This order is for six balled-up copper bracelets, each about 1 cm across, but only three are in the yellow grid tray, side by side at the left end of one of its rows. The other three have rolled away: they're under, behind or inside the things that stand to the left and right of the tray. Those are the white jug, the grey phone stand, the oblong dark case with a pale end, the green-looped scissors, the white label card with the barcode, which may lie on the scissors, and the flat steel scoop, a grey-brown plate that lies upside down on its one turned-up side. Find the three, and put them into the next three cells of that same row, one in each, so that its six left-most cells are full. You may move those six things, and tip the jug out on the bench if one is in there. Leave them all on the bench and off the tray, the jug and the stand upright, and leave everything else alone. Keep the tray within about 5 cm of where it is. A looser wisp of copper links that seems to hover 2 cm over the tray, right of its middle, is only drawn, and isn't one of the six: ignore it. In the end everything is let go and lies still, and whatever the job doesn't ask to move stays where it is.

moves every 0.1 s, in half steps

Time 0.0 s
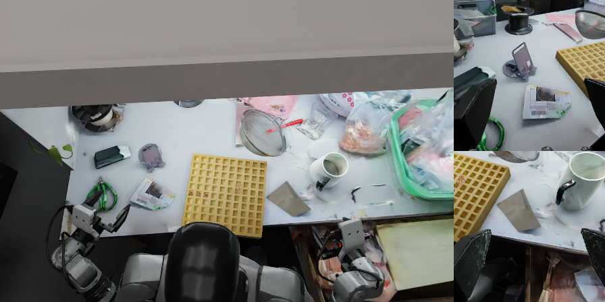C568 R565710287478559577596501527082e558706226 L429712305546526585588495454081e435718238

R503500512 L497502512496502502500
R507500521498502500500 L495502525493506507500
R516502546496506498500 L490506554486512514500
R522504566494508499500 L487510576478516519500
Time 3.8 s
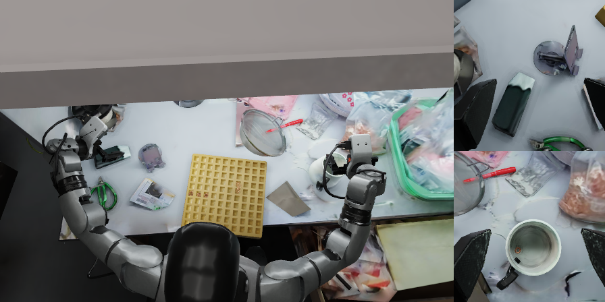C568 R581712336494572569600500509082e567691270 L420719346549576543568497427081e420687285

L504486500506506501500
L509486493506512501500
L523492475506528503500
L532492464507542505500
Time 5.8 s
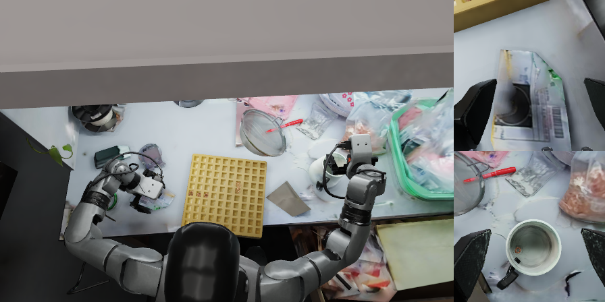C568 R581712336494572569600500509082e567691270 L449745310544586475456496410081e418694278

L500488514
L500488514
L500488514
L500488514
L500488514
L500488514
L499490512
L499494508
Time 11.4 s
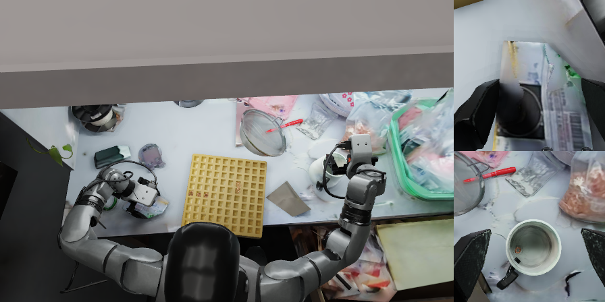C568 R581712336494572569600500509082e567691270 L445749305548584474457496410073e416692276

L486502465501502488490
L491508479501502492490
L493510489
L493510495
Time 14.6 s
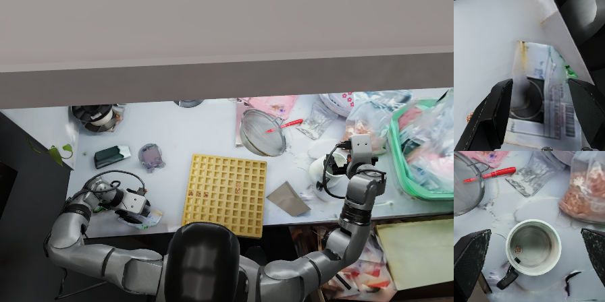C568 R581712336494572569600500509082e567691270 L440747301553582480468498405047e413685271

L496482553502448500479
L495490561502442500488
L491494563500438500491
L489496564500438500500
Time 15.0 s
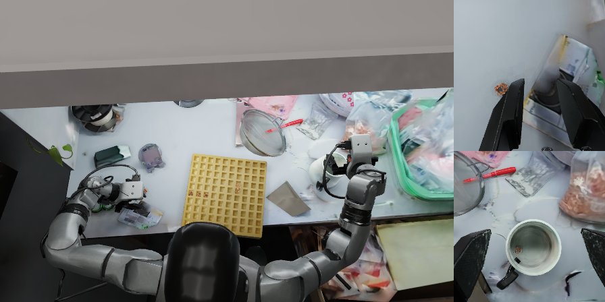C568 R581712336494572569600500509082e567691270 L439745310557582499501497400029e413683271

L491494557502444500500
L492494551502452500500
L495494539502466500500
L496494531502476500500
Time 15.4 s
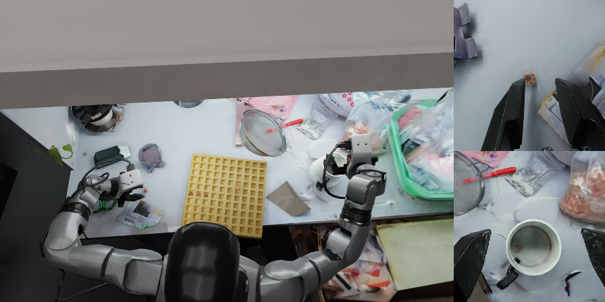C568 R581712336494572569600500509082e567691270 L438745317554583513528497404028e413683271

L500494518504488500500
L502494514504494500500
L503494510
L501494508
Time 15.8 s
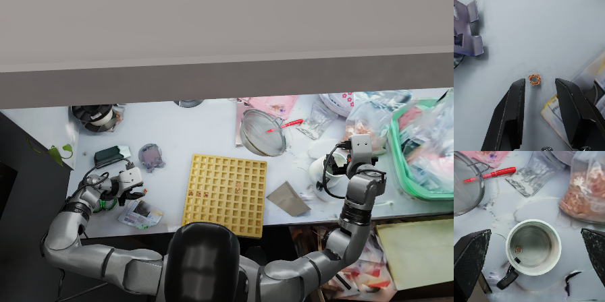C568 R581712336494572569600500509082e567691270 L438745318554583515531497405028e413683271

L501494508
L501494508
L499494508
L499494508
L499494508
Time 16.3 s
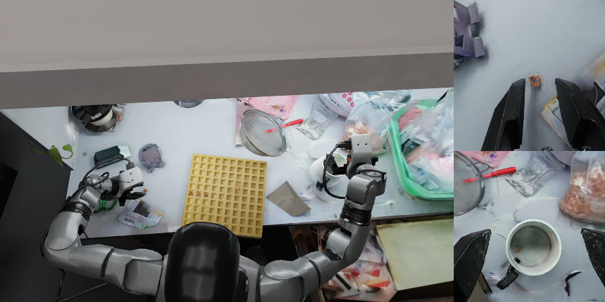C568 R581712336494572569600500509082e567691270 L438745318554583516531498405028e413683271

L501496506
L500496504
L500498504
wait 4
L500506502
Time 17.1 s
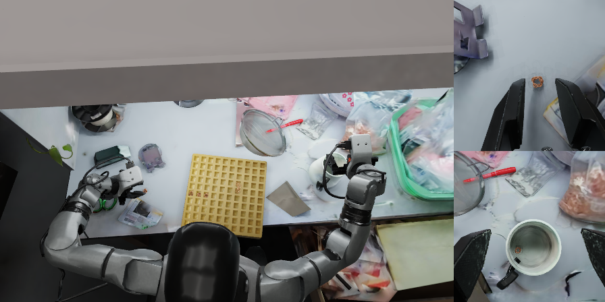C568 R581712336494572569600500509082e567691270 L438745319554583517531498405028e413683271

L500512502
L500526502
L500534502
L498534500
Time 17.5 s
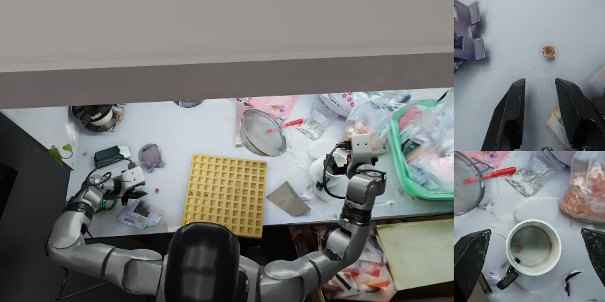C568 R581712336494572569600500509082e567691270 L439749320555582517532498405028e413686272

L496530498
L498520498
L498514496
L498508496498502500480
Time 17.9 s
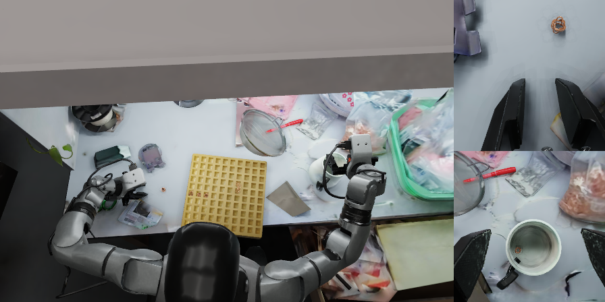C568 R581712336494572569600500509082e567691270 L438751320554582517532499405023e414688272

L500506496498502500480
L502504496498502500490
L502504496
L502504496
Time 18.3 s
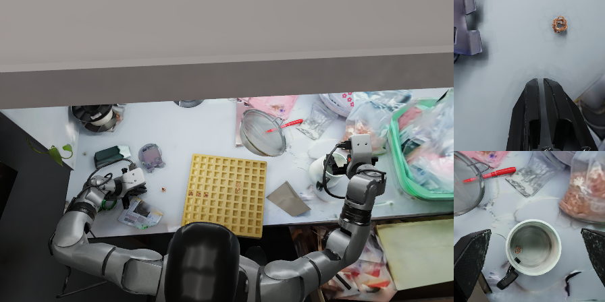C568 R581712336494572569600500509082e567691270 L438752320554582517532499405006e414688273

L500504496
L499504494
L502504496
L502504496
L500504496
L499504494
L502504496
L502504496
L500504496
L500504496
L500504496
L502504496
L505498495500502500517
L511494495500502500517
L530484494498502500516
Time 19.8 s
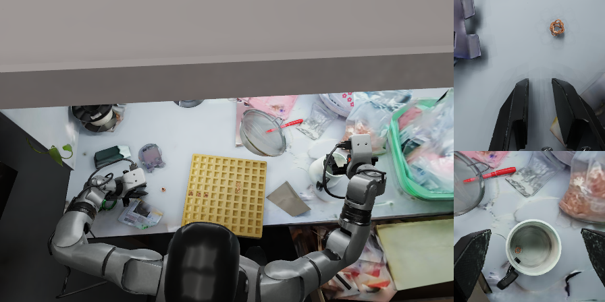C568 R581712336494572569600500509082e567691270 L439751320554582517531499405023e414688273

L544478497498500500508
L558474497
L562476495
L552482494
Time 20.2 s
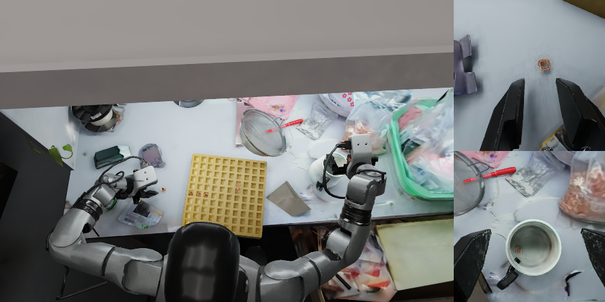C568 R581712336494572569600500509082e567691270 L448747320554582517531499405029e414685273

L538488496
L520494498
L510498499
L506500499
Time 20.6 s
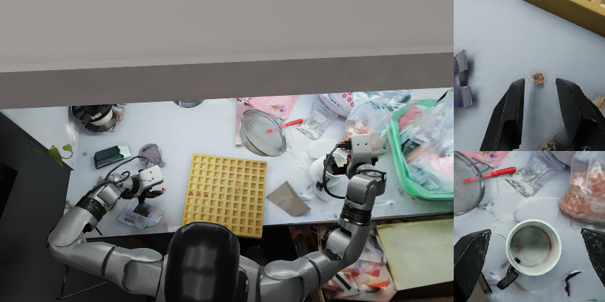C568 R581712336494572569600500509082e567691270 L451746320553583516532498405029e414685273

L506498499
L506498499
L504498500
L504498500
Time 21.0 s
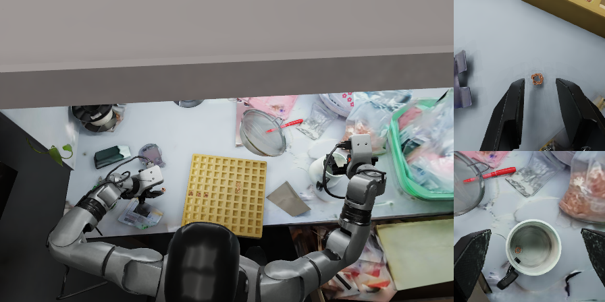C568 R581712336494572569600500509082e567691270 L451746320554583516532498405029e414685273

L504498500
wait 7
L502506502
L502512502
L502522504
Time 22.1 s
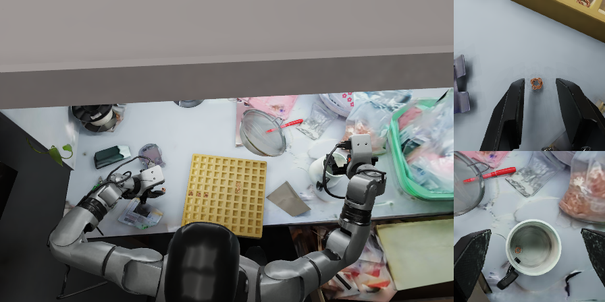C568 R581712336494572569600500509082e567691270 L453746320555582517531498405029e414686274

L500532504
L498532502
L496528500
L496520498
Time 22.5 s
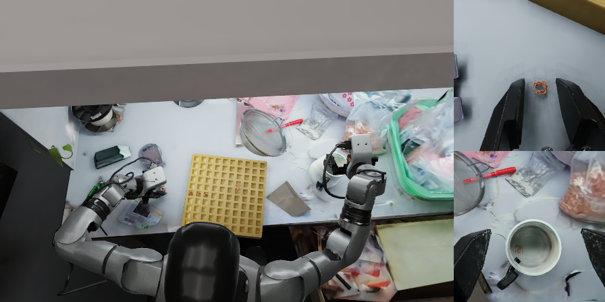C568 R581712336494572569600500509082e567691270 L453750321555582517532498405029e415689275

L498516496
L498510496498500502478
L498508496498500502478
L498506496498500502490
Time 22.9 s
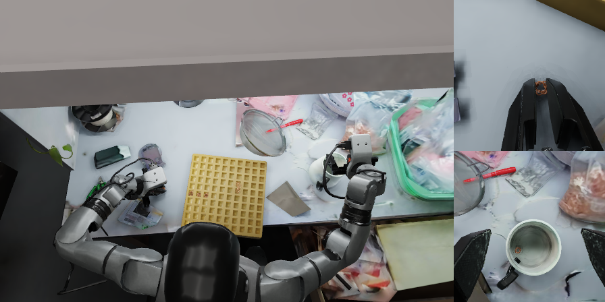C568 R581712336494572569600500509082e567691270 L453751321555582517532498405010e415689275

L498506496
L498506496
L498506496
L498506496
L498506496
L498506496
L498506496
L498506496
L498506496
L498506496
L498506496
L500504496
L500504496
L498506496
L500498496
L500490496
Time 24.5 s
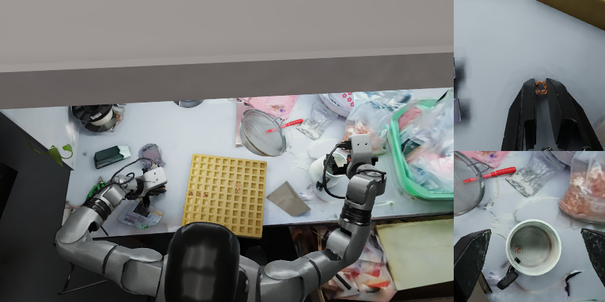C568 R581712336494572569600500509082e567691270 L453751321554582517531499405010e415689275

L513474494
L526458495500502498500
L558444493502504496500
L576440493504506496500
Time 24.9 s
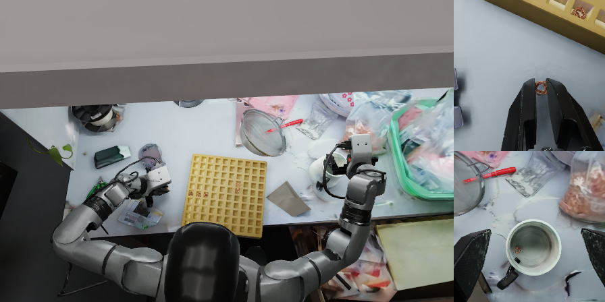C568 R581712336494572569600500509082e567691270 L458745319553583516530499405010e415687276

L599452486502506496500
L609464481500506496500
L612478477500508498500
L606488477500506500500
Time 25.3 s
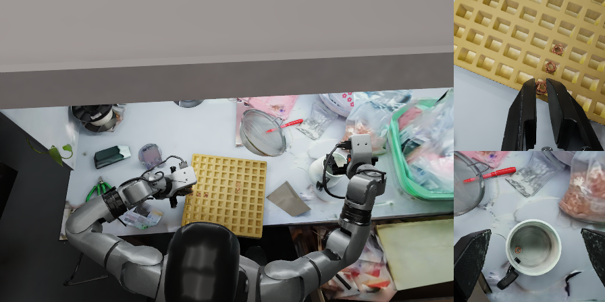C568 R581712336494572569600500509082e567691270 L478740317556582514526499403010e420691283

L588496481500504500500e554552546
L573500483498504500500e553546536
L548494494
L530492500
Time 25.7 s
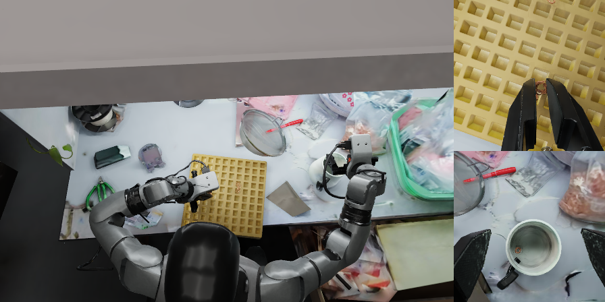C568 R581712336494572569600500509082e567691270 L490740314556582511523498403010e428698289

L514492502
L510492503
L507490505
L508490503
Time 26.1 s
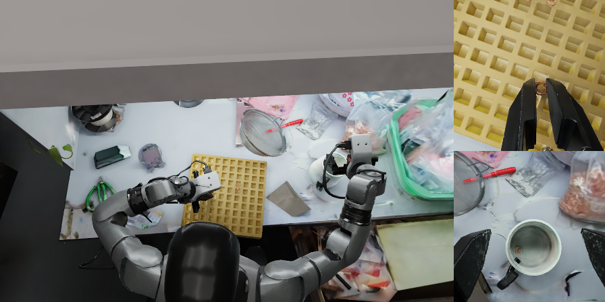C568 R581712336494572569600500509082e567691270 L491741314555583512524498403010e429699290

L508490503
L508490503
L508490501
L508490501
L508490501
L508490501
L508490501
L508490501
L508490501
L508492501
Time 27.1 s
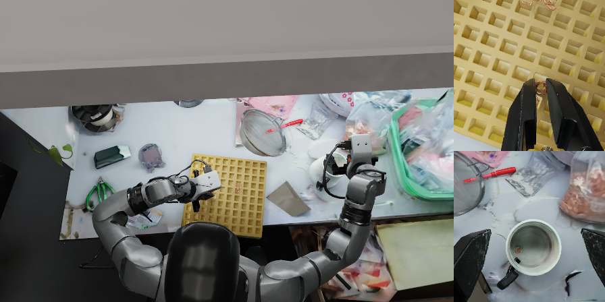C568 R581712336494572569600500509082e567691270 L491740314556582512523498403010e430699290

L504496500
hold
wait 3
L502502500
L504506502
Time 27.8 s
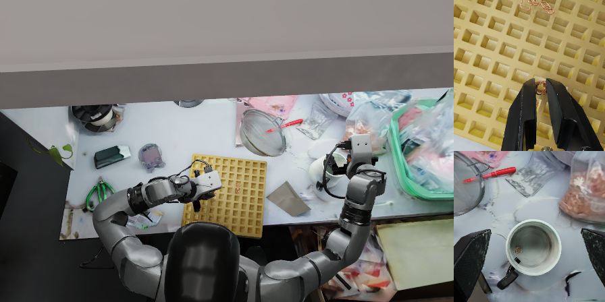C568 R581712336494572569600500509082e567691270 L492739314557582512523498403010e430699290

L504512502
L504518502
L502520502
L502518502
